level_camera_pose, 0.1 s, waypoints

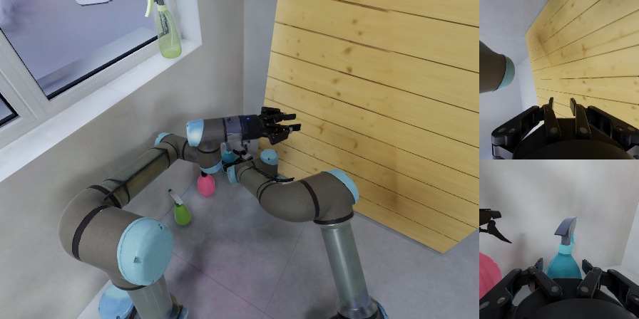R -68 981 870, -73 14 67, 67 -5 74, 87. L 165 526 606, 98 2 19, -19 -9 98, 41. Camera 1083, 0 76 65, 100 0 0
R483745467427514567567495574087 L541632402598502519481491598041

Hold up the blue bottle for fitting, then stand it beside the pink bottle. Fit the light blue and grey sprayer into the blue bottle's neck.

R485744466427513567567495574088 L541632401598501519481491598042
